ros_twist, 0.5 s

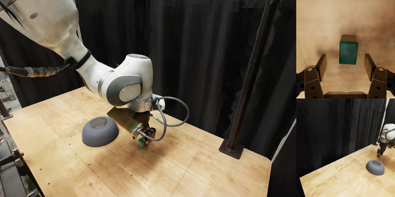R 584 -155 37, -2 2 -100, 1 -100 -2, 63. Camera 296 -504 489, 61 63 -49, 71 -70 -2

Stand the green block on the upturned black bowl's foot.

twist: {linear: {x: -0.001, y: 0.000, z: 0.001}, angular: {x: 0.00, y: 0.00, z: -0.01}}
gripper: {position: 0.062}
